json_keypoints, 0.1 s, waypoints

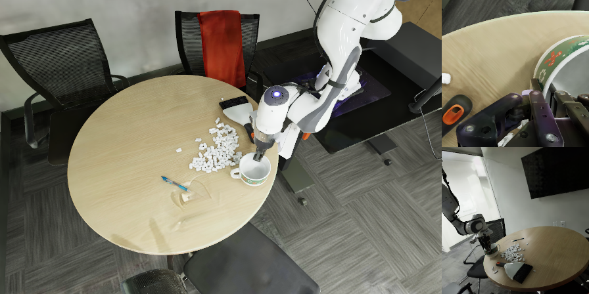R 509 202 71, -1 0 -100, 78 63 -1, 10. Camera 864 583 897, -24 -50 -83, -90 43 0
{"arm": {"points": [509.9, 202.7, 190.9, 497.4, 192.9, 71.0, 520.4, 211.7, 70.8]}}

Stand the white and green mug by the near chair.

{"arm": {"points": [509.4, 202.3, 190.9, 501.1, 196.1, 70.9, 516.7, 208.6, 70.9]}}
